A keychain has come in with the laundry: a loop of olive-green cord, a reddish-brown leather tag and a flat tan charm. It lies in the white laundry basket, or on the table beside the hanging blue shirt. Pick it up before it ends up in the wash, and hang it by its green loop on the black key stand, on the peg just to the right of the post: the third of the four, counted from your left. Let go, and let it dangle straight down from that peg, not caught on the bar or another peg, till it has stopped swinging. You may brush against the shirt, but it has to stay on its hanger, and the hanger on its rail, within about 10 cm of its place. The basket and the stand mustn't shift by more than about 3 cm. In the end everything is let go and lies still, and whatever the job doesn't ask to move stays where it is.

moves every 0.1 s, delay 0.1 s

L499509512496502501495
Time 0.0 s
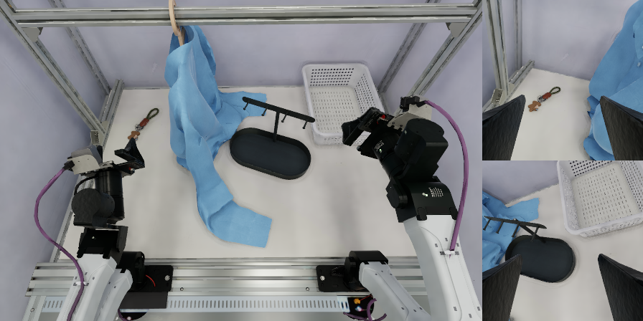C559 R571638355499527596594533492085 L415644350482476595598483514085

L497518525491505502495
L497524536488507503500
L499512528493508503500
L504497527498510503493
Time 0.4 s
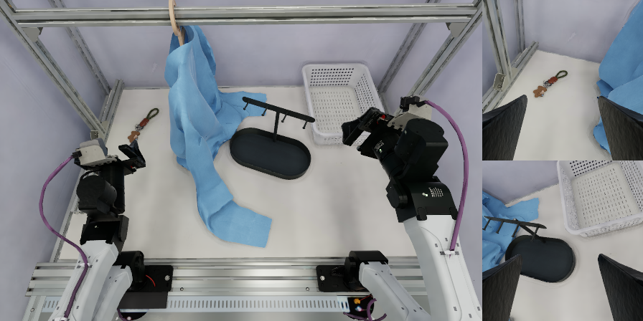C559 R571638355499527596594533492085 L412660358484498599598487516080

L505483529502511503493
L502482537501512504495
L502483531502510504500
L502489531500510505494
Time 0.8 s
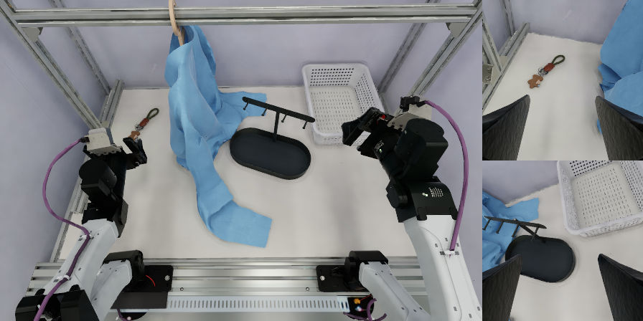C559 R571638355499527596594533492085 L411666366491508599599488510074

L502486532501511505494
L499487541500511506500
L498486533502509505500
L500490532500509505494
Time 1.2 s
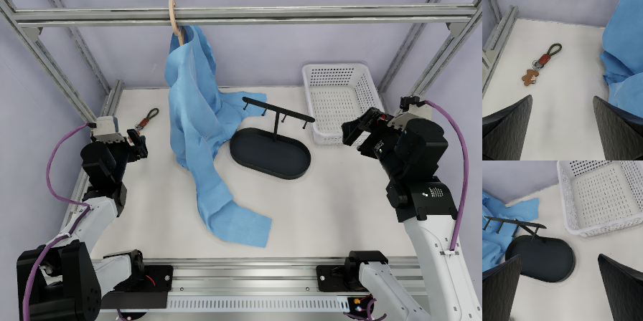C559 R571638355499527596594533492085 L411672375499518598600491503068

L499490534500510505494
L497493544497510506500
L496495534498508505500
L497501531495509505494
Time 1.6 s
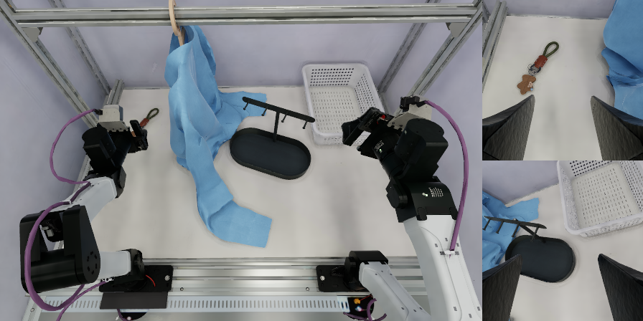C559 R571638355499527596594533492085 L411675385505525597600494496063

L497503531494509505494
L495506540493510505500
L496503531495508504500
L497507530493509503500
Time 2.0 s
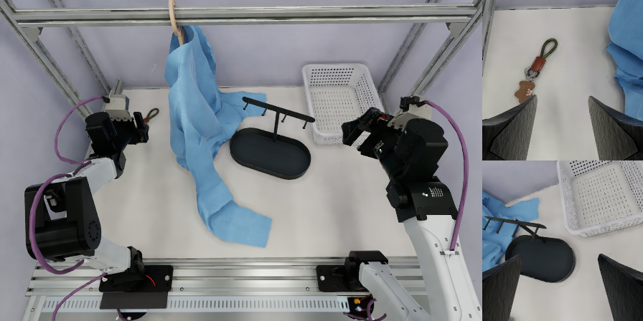C559 R571638355499527596594533492085 L410681394511534593599496490057

L496506531492509504500
L495507542491510504500
L495504530493508503500
L496509527491509503500
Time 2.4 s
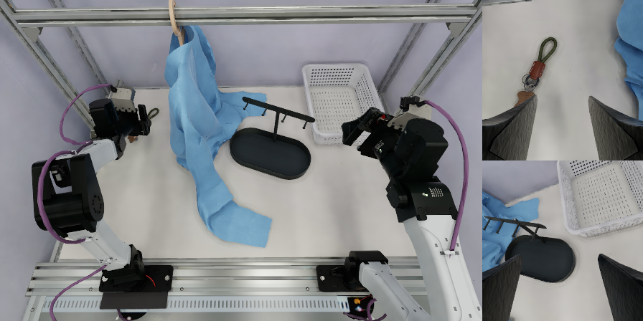C559 R571638355499527596594533492085 L409686404515544588599498484057

L496510528490510503500
L495507536490510503500
L494511539488511504500
L496514533486511503500
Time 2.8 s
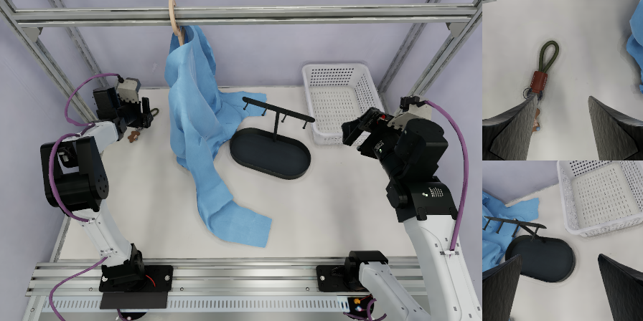C559 R571638355499527596594533492085 L407692414520554582597499477057

L497512531486511503500
L499508518490508501500
L501507512490508501500
L503504509492507500500
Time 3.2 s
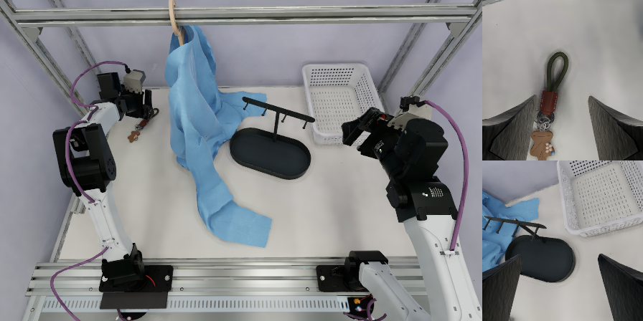C559 R571638355499527596594533492085 L405698422522565573596499471057

L502499515494507500500
L503499514495507500500
L504499510495507499500
L505498508496506499500
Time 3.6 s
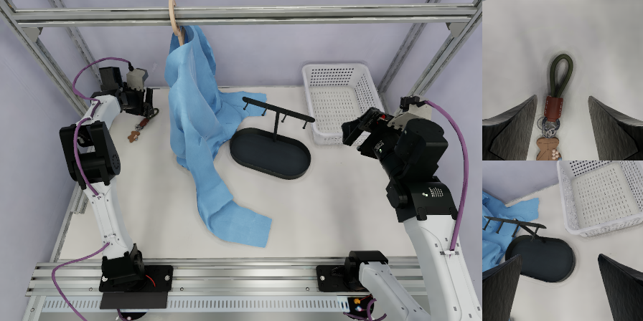C559 R571638355499527596594533492085 L404700427523570568595499468057

L506497507497506499500
L506496507497506499500
L506494509498506499500
L506494508498505499500
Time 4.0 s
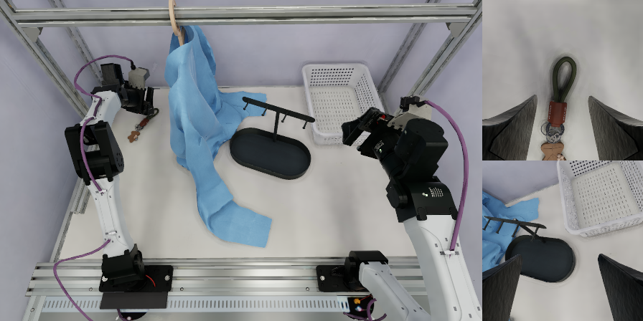C559 R571638355499527596594533492085 L403702430524573564594499466057

L507493504499504498500
L507493501500504498500
L507491500501503498500
L507489502502503498500
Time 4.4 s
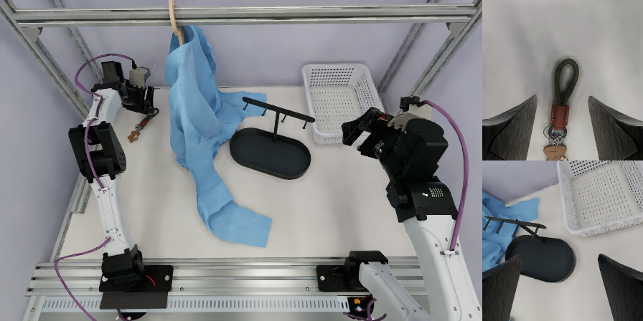C559 R571638355499527596594533492085 L403703430525575562594498465057

L507489503502503498500
L506489503502503498500
L505489503502503498500
L504490504503502498500
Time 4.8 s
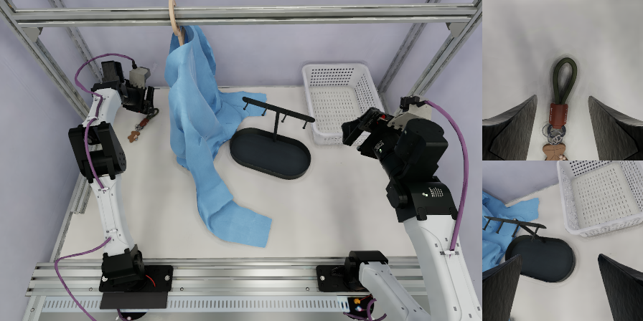C559 R571638355499527596594533492085 L404701430526574562593497464057

L503495502
L502499501
hold
hold
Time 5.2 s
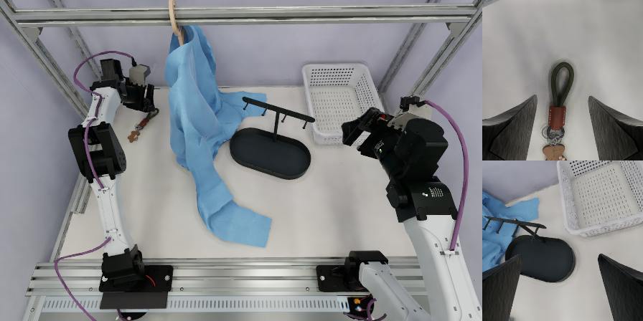C559 R571638355499527596594533492085 L405700431528573562593496463057

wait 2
L502509505
L504517508500500501500
L503518509
L504522510
L502519510500500501500
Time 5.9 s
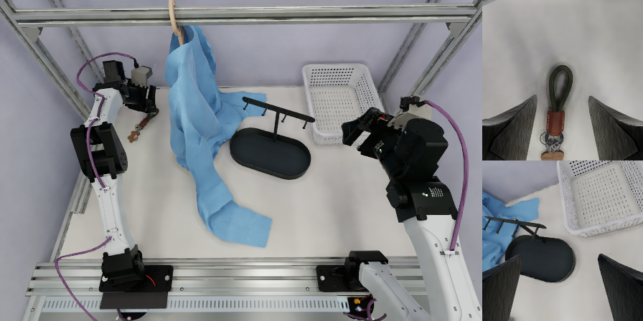C559 R571638355499527596594533492085 L406705432529574561592495462057

L500514511
L499508511
L498507509
L498507508
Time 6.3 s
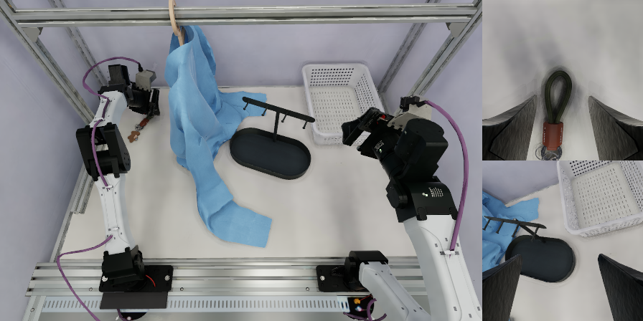C559 R571638355499527596594533492085 L407709433529574561592495461057

L498507507
L498509506
L498511505
L498512503
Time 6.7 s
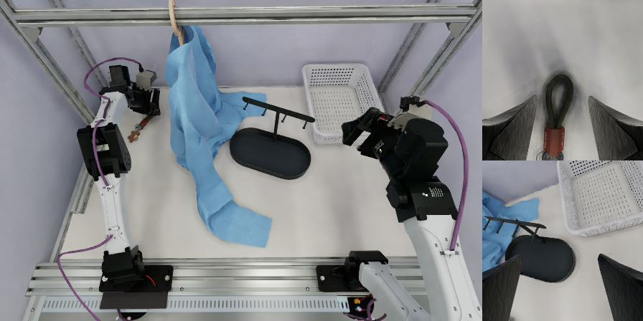C559 R571638355499527596594533492085 L407709434529573562592496461057

L498513502500499501494
L498514500499499500494
L499515498498499500491
L499515498498499500494
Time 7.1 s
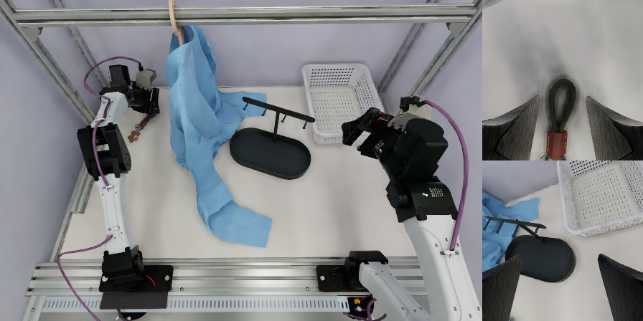C559 R571638355499527596594533492085 L407709435529572563592497461050

L500515497
L499515497
L499514497
L499508498
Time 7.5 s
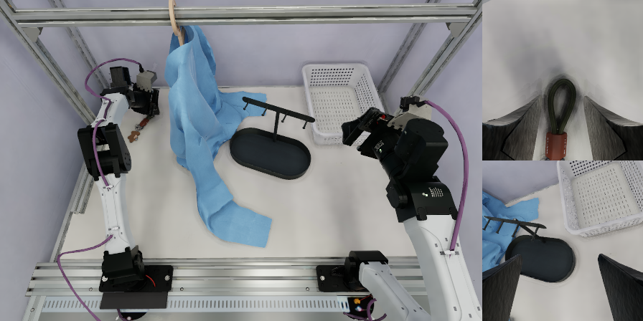C559 R571638355499527596594533492085 L407712435529572562592497461046

L499503500499499501494
L499502499499499500494
L499503499499499500488
L499502498499499500488
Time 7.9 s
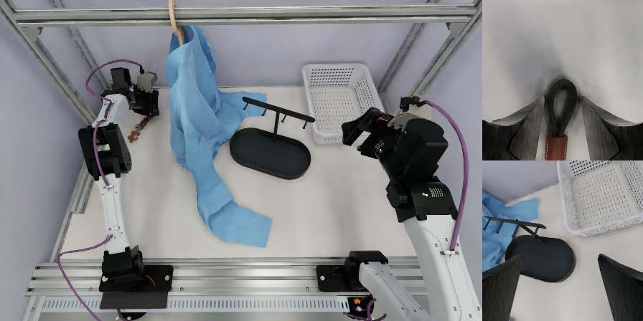C559 R571638355499527596594533492085 L407712435529572563592497461039

L499502498499499500488
L500502498499499500488
L500502498499499500494
L500502498499500500494
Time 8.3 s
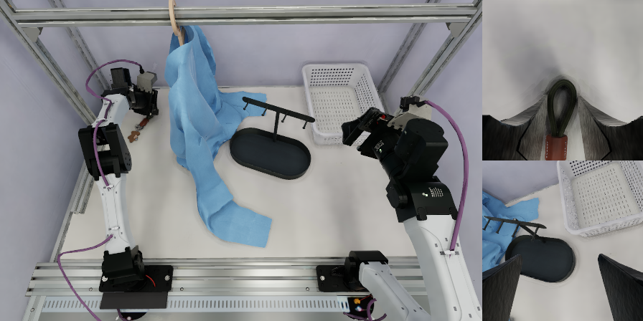C559 R571638355499527596594533492085 L406712435529572563592497461033

L500502498499500500494
L500502497499500501504
L500502498
L500502497
L500502497
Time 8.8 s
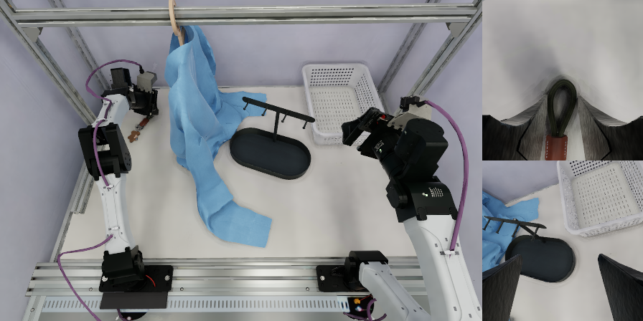C559 R571638355499527596594533492085 L406712435529572563592497462033

L500502497
L500502497
L500502497
L500502497
L500502497
L500502497
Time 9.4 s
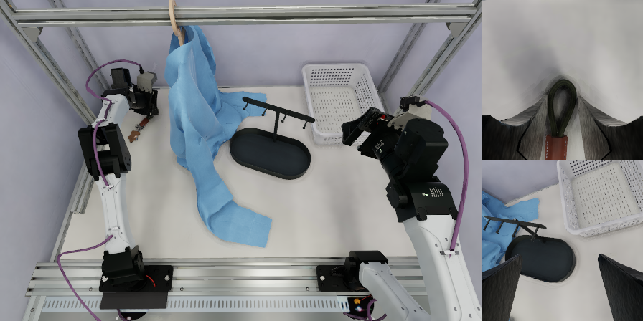C559 R571638355499527596594533492085 L406712436529572564592497462033

L500502497
L500502497
L500491493
L500480488497500500500
L501467479496499500500
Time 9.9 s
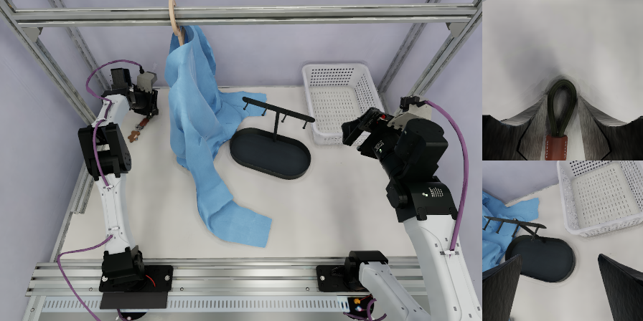C559 R571638355499527596594533492085 L407712435528572563592498462033

L502454473496499500500
L505438464497498500500
L507422463500497500500
L505425480505498501500
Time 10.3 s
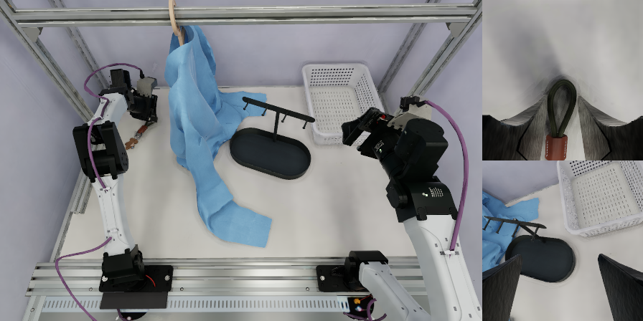C559 R571638355499527596594533492085 L408709421527582551593492464033

L507418481508497501500
L509421476507496501500
L512427459504495500500
L509436472506496499500
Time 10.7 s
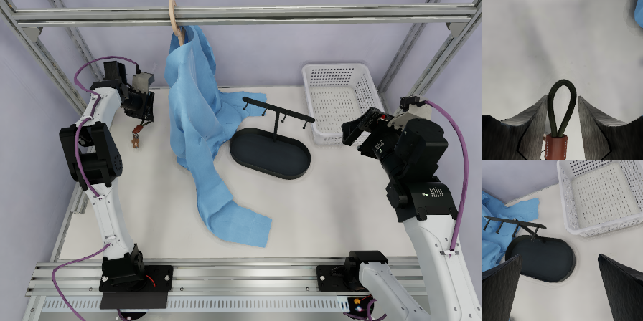C559 R571638355499527596594533492085 L411694410524584549594493467033

L510433472507495499500
L510434470508495500500
L514437456506494500500
L514437455507495500500
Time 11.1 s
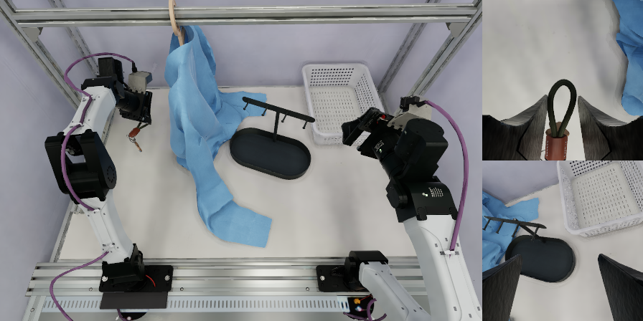C559 R571638355499527596594533492085 L414683396521585548595493470033

L514437463510495499500
L511443469510495499500
L507459481509496498500
L508464480508497498500
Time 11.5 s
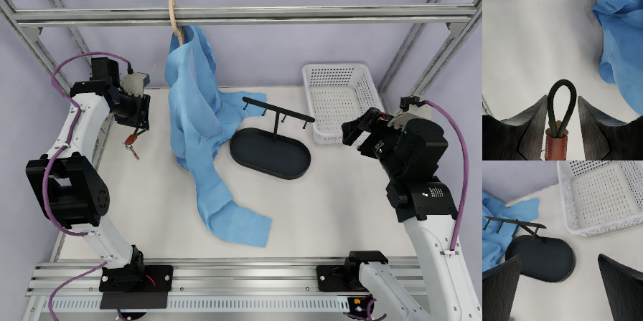C559 R571638355499527596594533492085 L418671383518585550596495473033

L510464478509497498500
L513460472509497499500
L511459480511498499500
L511457481512498498500
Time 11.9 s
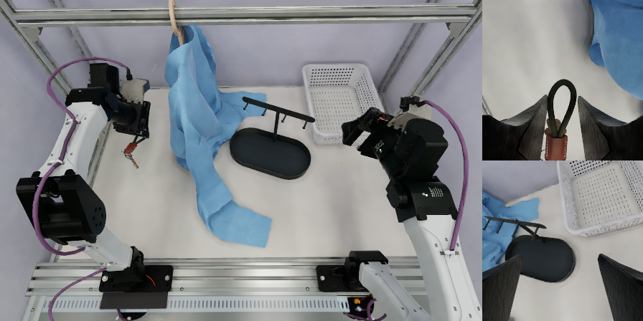C559 R571638355499527596594533492085 L422666373517585550597496474033

L511461478512498498500
L514464471511498498500
L512466479511498498500
L515463480512499497500
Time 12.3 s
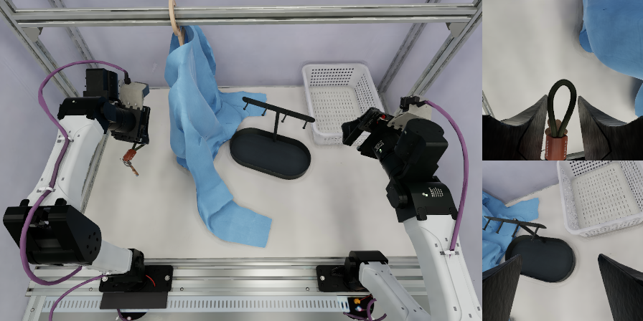C559 R571638355499527596594533492085 L425661363517583553597497474033

L515465479512499497500
L519468473512500497500
L516470479511500497500
L517467480513501496500
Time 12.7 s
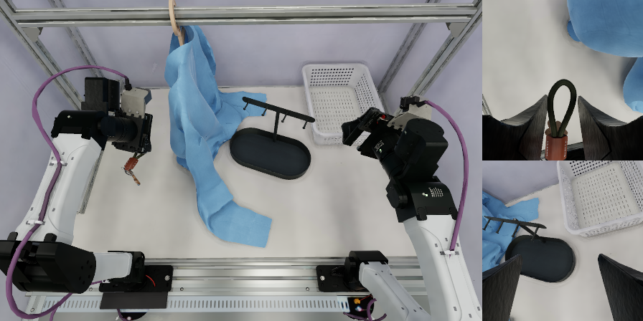C559 R571638355499527596594533492085 L431656353518581556596498472033

L519468481514502495500
L525471476514503495500
L521472482513503495500
L524470484515504493500
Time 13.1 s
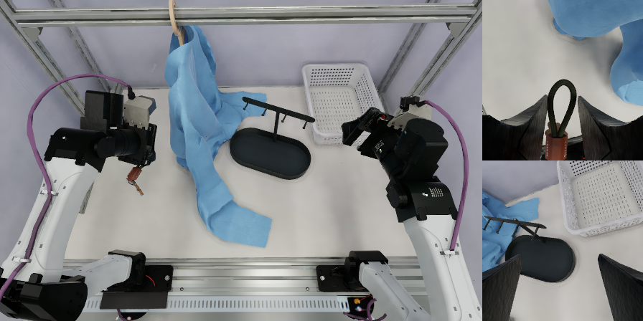C559 R571638355499527596594533492085 L437652344522577560594499467033

L526472486515504492500
L534474483516507491500
L529472491516506491500
L531470496518505489500
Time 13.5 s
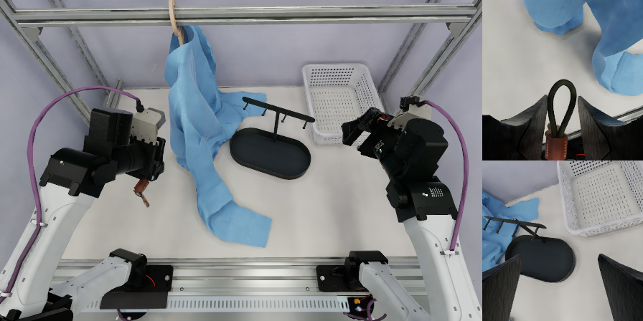C559 R571638355499527596594533492085 L445651335530573562590499457033

L535470500519505487500
L543471499519507486500
L549469501520507484500
L550466506521505481500
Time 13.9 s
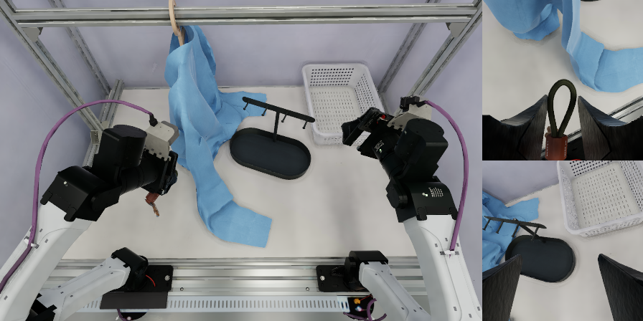C559 R571638355499527596594533492085 L455652330540567563585499448033

L552467509521504480500
L540466513518501481500
L541463516518499480500
L545461518517498478500
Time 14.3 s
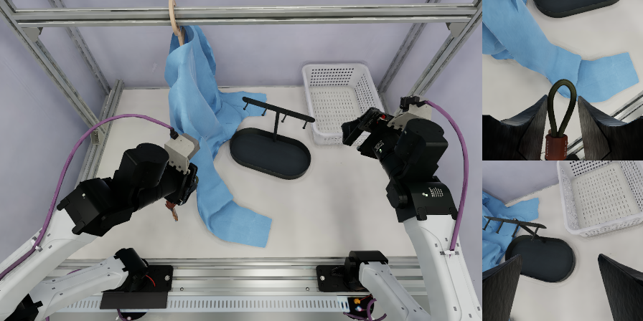C559 R571638355499527596594533492085 L466653328548558565581498441033

L552463517517499477500
L557465518517499477500
L557465523517497476500
L550462523516495476500
